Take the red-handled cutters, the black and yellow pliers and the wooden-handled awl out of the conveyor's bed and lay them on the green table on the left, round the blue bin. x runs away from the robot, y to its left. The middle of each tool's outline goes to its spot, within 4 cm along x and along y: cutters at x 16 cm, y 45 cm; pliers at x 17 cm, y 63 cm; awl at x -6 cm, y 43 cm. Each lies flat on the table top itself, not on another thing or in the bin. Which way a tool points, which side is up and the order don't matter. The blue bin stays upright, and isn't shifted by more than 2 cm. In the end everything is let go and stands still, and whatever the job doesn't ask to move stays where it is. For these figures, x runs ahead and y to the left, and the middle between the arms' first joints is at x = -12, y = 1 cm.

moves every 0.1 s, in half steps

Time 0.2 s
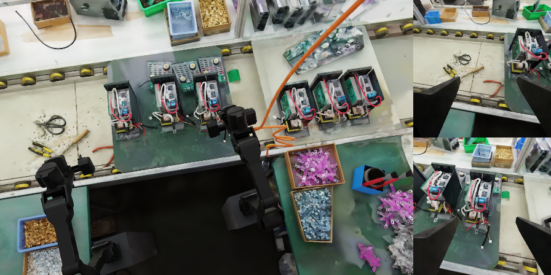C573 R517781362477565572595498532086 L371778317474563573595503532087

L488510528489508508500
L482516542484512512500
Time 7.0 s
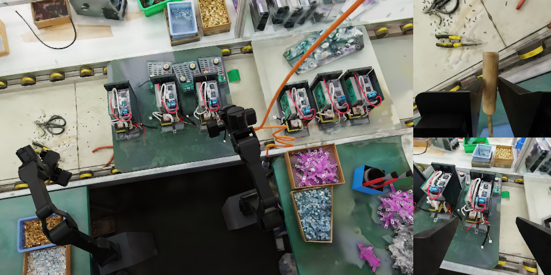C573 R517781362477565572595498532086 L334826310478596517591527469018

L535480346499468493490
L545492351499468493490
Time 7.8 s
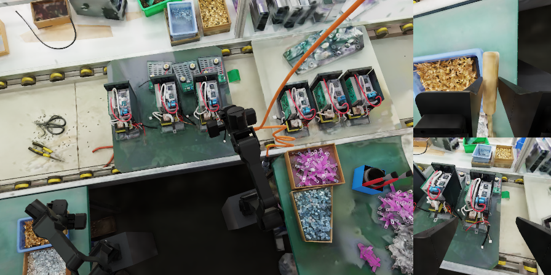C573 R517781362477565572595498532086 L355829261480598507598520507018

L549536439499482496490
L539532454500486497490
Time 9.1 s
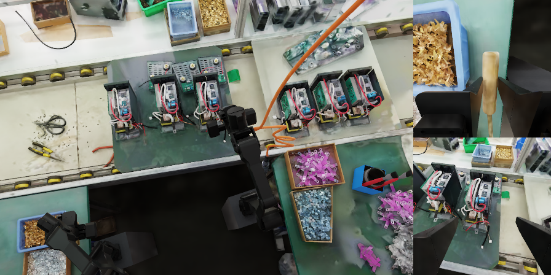C573 R517781362477565572595498532086 L363837252480598505597518517018

L500532500
L501522499
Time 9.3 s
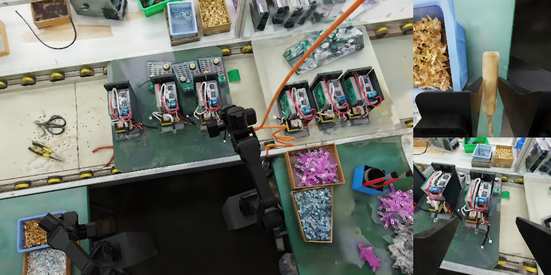C573 R517781362477565572595498532086 L363840252480598505597518517018

L500520500
L501526501
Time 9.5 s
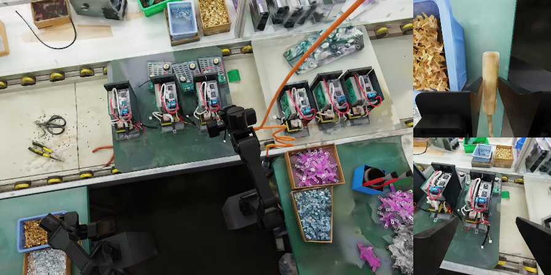C573 R517781362477565572595498532086 L363842251480598505597518517018

L501532499
L501530499
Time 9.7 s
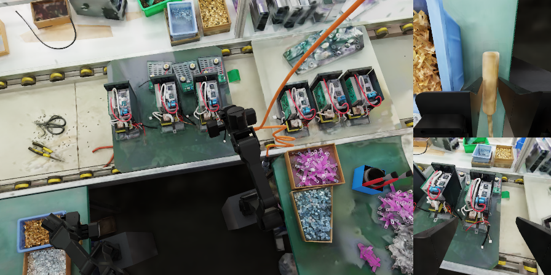C573 R517781362477565572595498532086 L363845251480598505597518517018

L500520500
L500512500
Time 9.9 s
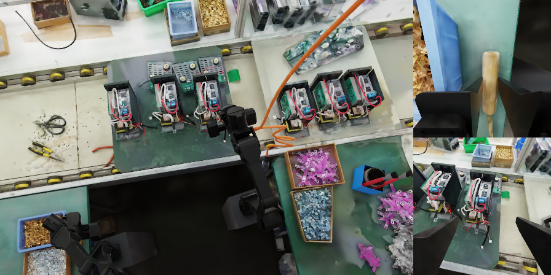C573 R517781362477565572595498532086 L363847251480598505597519517018

L500508500
L501508499499500499514
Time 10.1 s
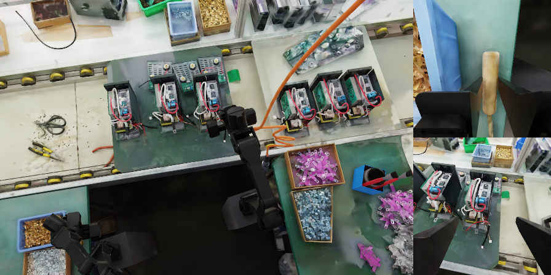C573 R517781362477565572595498532086 L363847252481598505597518517018

L503504500500500500514
L503502500500500500513
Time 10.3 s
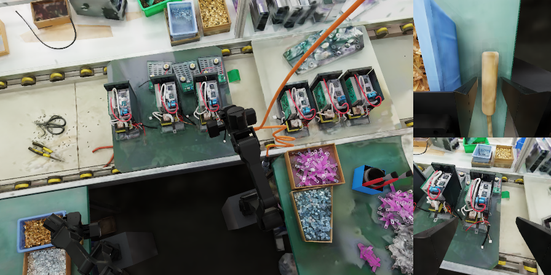C573 R517781362477565572595498532086 L363848252481598505597518517032

hold
L503488500
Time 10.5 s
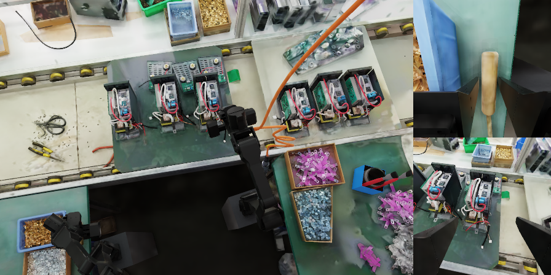C573 R517781362477565572595498532086 L363847252481598505597518517030

L504476499
L506476497
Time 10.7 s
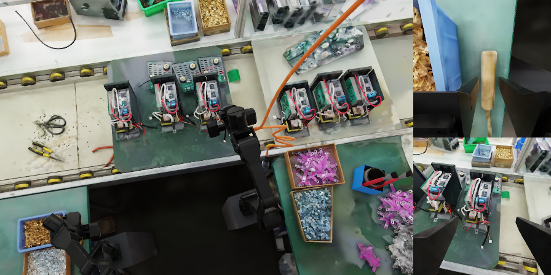C573 R517781362477565572595498532086 L364845251481598505597518517030

L503476500
L501474499
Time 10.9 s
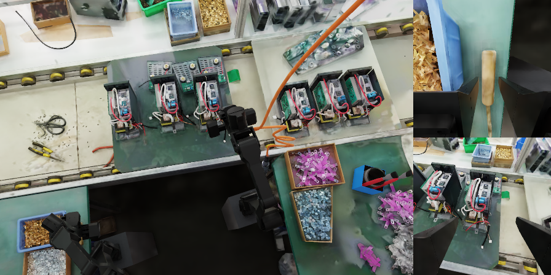C573 R517781362477565572595498532086 L364842251481598505597518517030

L501480499
L501480499500500500518
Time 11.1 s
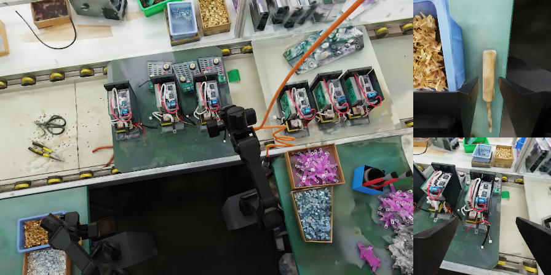C573 R517781362477565572595498532086 L364840251481598505597518517035

L500476500500500500518
L500470500500500500508
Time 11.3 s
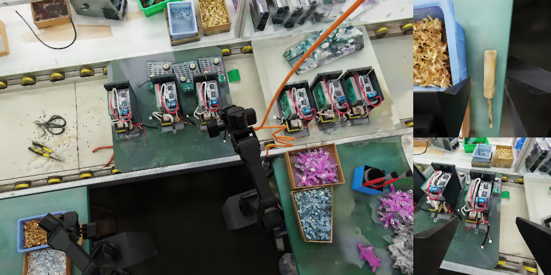C573 R517781362477565572595498532086 L364838251481598505597518517049

L500470500
L500472500
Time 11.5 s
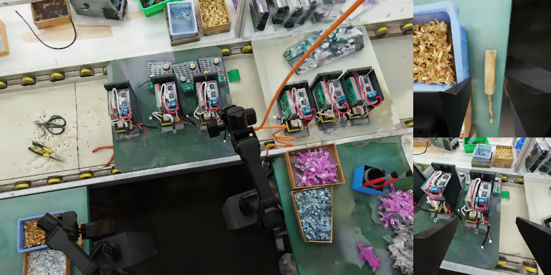C573 R517781362477565572595498532086 L364835251481598505597518517049

L501484499
L503494500
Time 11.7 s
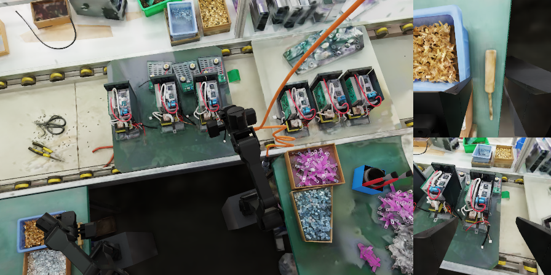C573 R517781362477565572595498532086 L364833251481598505597518517049

hold
hold
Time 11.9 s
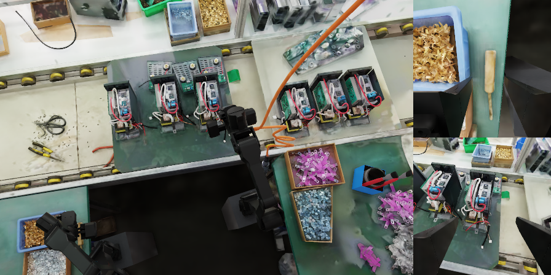C573 R517781362477565572595498532086 L364833252481598505597518517049

hold
hold
L500500503
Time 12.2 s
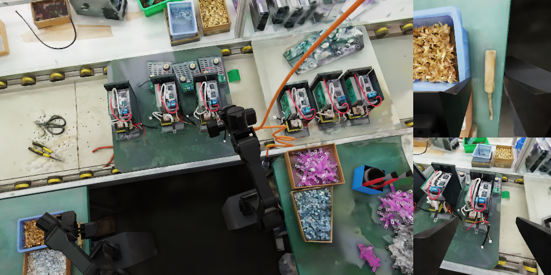C573 R517781362477565572595498532086 L364833252481598505597518517049

L494494514500504497500
L491486528503508494500
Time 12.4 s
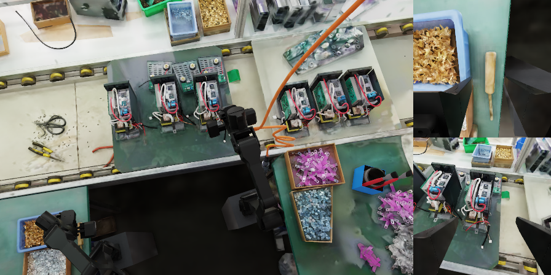C573 R517781362477565572595498532086 L363832253482598505597517516049

L485480545504510493500
L482478562504512490500
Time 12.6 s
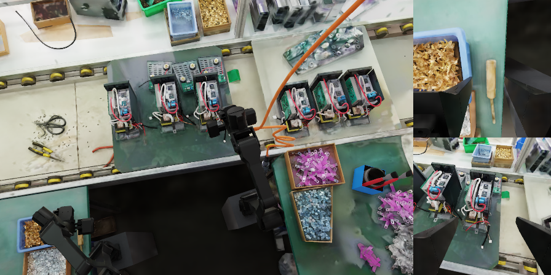C573 R517781362477565572595498532086 L361830258485599507598514512049

L482478576504516487500
L481482590505518485500
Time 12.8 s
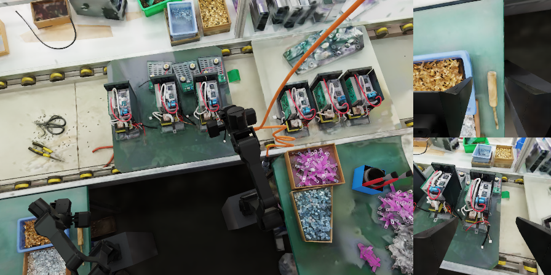C573 R517781362477565572595498532086 L359828266490599509599509507049

L482486603505520485500
L486494616505522482500
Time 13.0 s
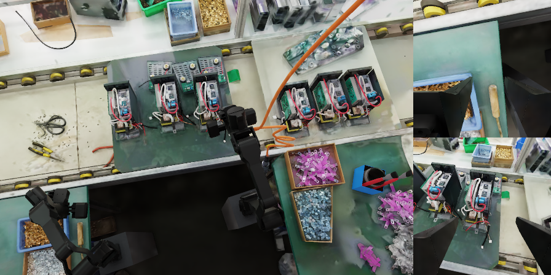C573 R517781362477565572595498532086 L358827277497599511600504500049

L492504624503522480500
L500514630503522480500
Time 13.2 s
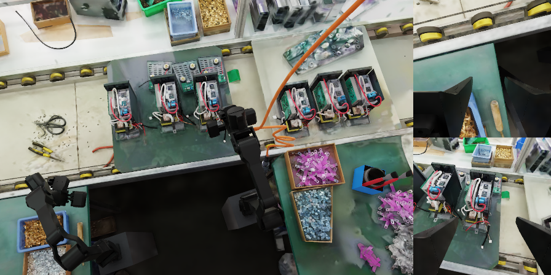C573 R517781362477565572595498532086 L357828290505599512600496492049

L513526635503522480500
L524536632500520480500
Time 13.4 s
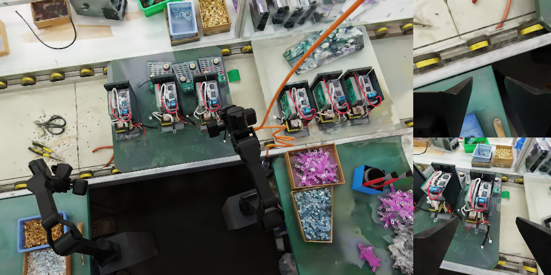C573 R517781362477565572595498532086 L359832303512598512598490484049

L534548625499520479500
L544556618499520482500
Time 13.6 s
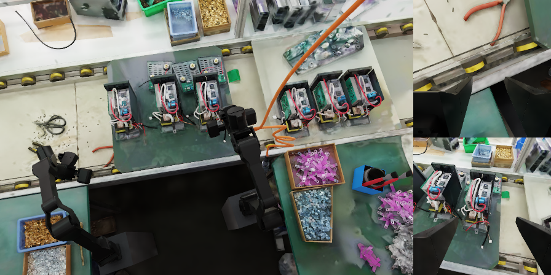C573 R517781362477565572595498532086 L362837315520597510596483478049

L550560607499518482500
L553562596499516484500
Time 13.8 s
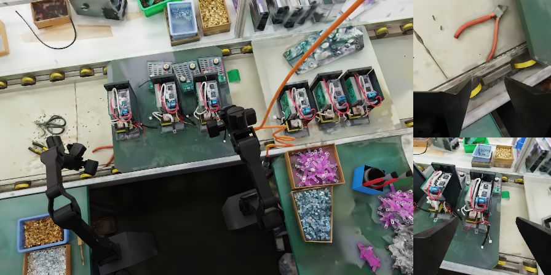C573 R517781362477565572595498532086 L368843326526596509593477472049

L554560579497514486500
L551556562496514487500
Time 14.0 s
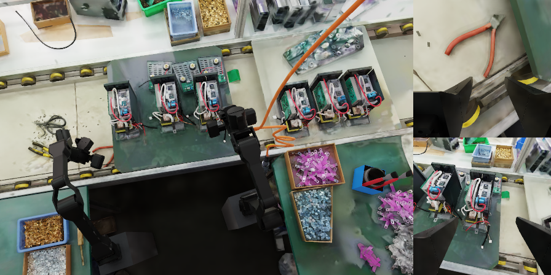C573 R517781362477565572595498532086 L373850333531595506591472468048

L546546548497512489500
L535536533499508493500
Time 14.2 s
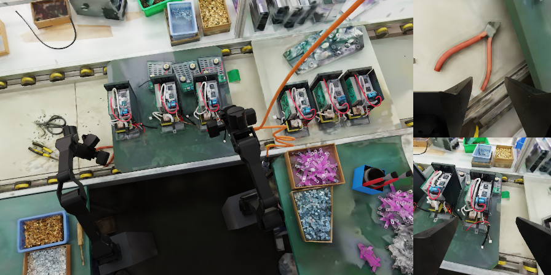C573 R517781362477565572595498532086 L377854337535594504588468465048

L519522520
L508508509
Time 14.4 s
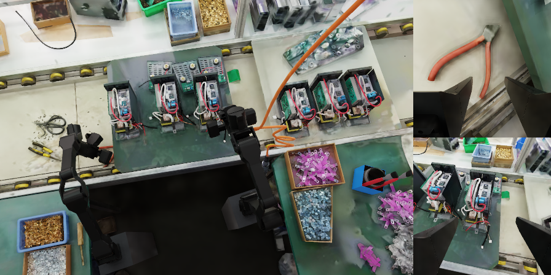C573 R517781362477565572595498532086 L379856339536593503588468464048

hold
hold
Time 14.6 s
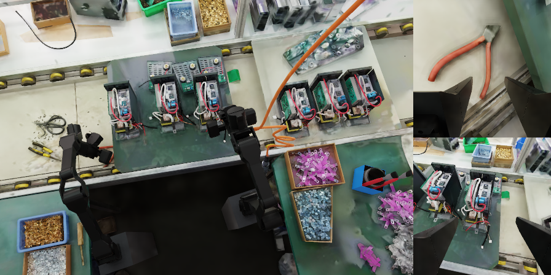C573 R517781362477565572595498532086 L379856339536593503588468464048

hold
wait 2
L507512499499500496477
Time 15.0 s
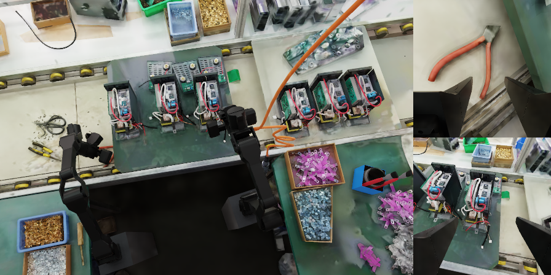C573 R517781362477565572595498532086 L379857339536593503588468464042

L511522500499500496477
L513526499499500496491
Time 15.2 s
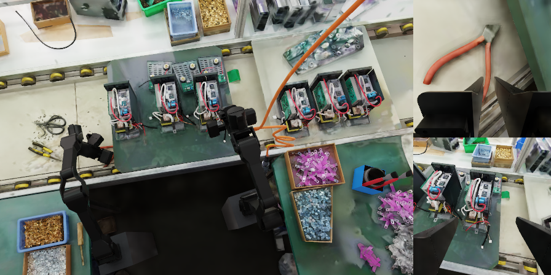C573 R517781362477565572595498532086 L380859339537593503587466465022

L514528500499500496509
L514528500
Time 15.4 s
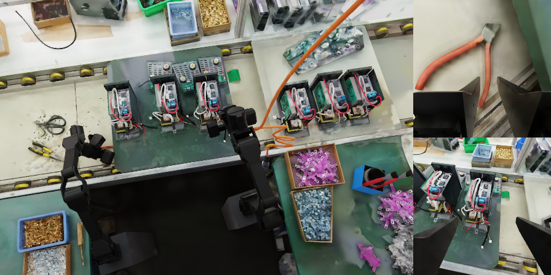C573 R517781362477565572595498532086 L382861339539592503587465465025

L513528502
L511528500
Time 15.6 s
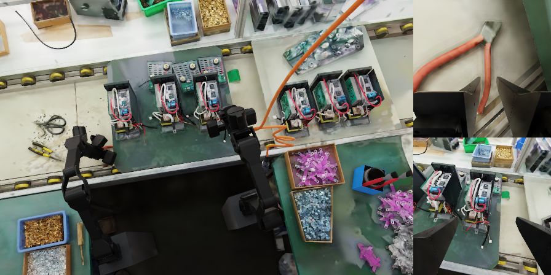C573 R517781362477565572595498532086 L383864339539592503587465465024

L511524500
L507516499
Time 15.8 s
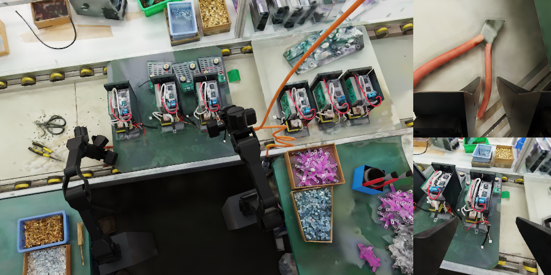C573 R517781362477565572595498532086 L383866339539592503587465465024

L501508499
L501506499499500499476
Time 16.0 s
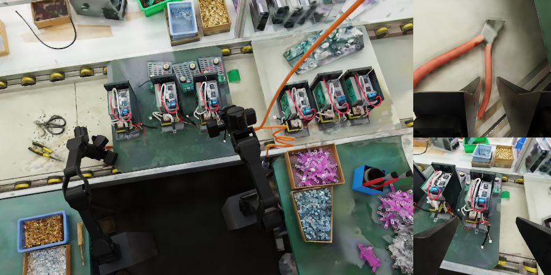C573 R517781362477565572595498532086 L383866339539592503587465465017

L503510497497500500476
L494506503499500499489
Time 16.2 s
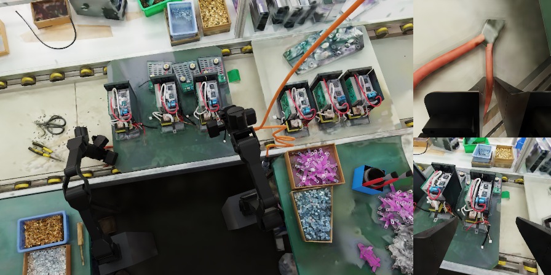C573 R517781362477565572595498532086 L384866340539592503587464465009

L481498507497500500492
L476494509497498500492
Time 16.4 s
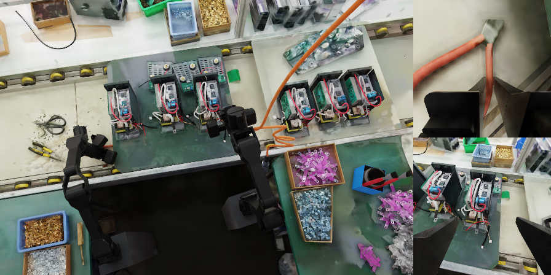C573 R517781362477565572595498532086 L382866340540592502587464466009

L474492511500500500492
L474492511
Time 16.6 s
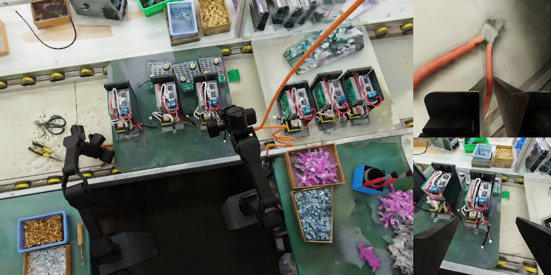C573 R517781362477565572595498532086 L379866341539592502587464466009

L476488512
L480490511
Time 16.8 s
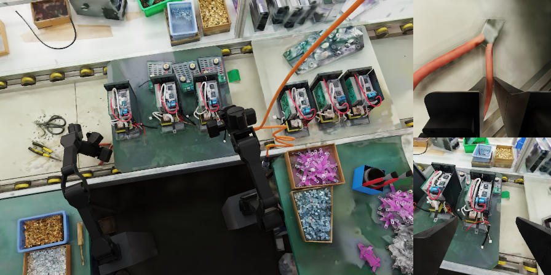C573 R517781362477565572595498532086 L377865343539592502587464466009

L486486503
L487476498
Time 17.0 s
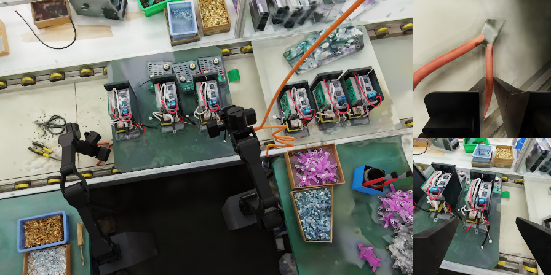C573 R517781362477565572595498532086 L375863343539592502587464466009

L487474496
L489472497
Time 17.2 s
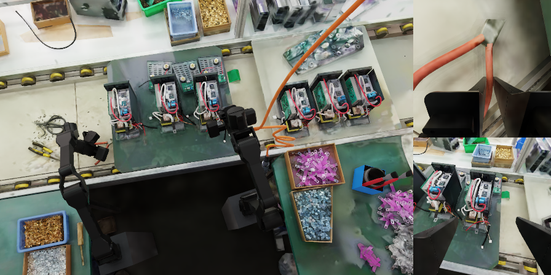C573 R517781362477565572595498532086 L374861343540592502587464466009

L490478498
L489478497
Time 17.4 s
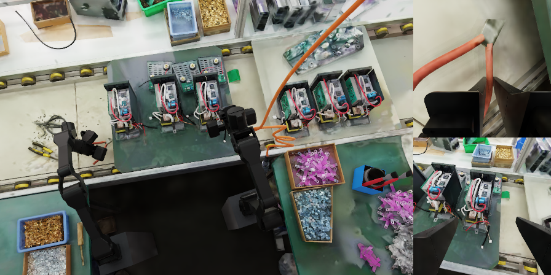C573 R517781362477565572595498532086 L373859343539592502587464466009

L486476497
L484470498
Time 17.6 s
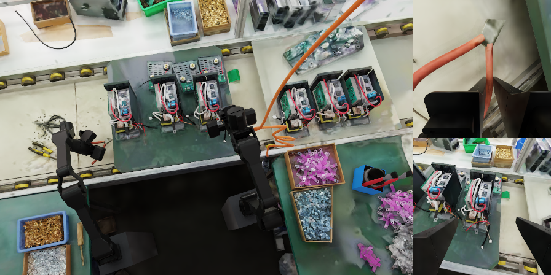C573 R517781362477565572595498532086 L372856342540592502587464466009

L486470497
L489476497
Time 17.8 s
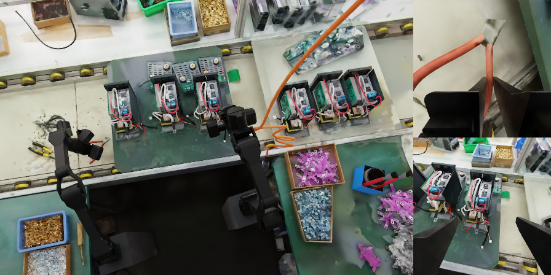C573 R517781362477565572595498532086 L370853342540592502587464466009

L493478498
L499472499
